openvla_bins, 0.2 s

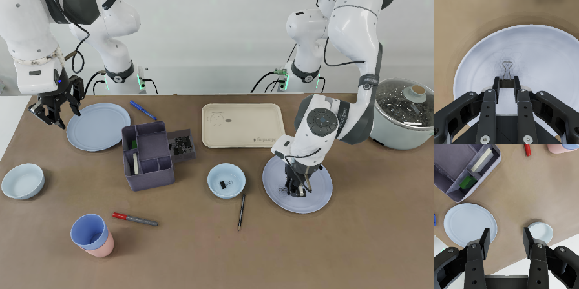R -379 -67 769, -8 59 81, -51 67 -54, 48. L 233 139 960, -1 56 83, -11 -82 56, 24. Camera 886, 2 -58 -81

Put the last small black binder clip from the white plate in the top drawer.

128 128 128 128 128 128 143 92 107 123 126 139 142 0
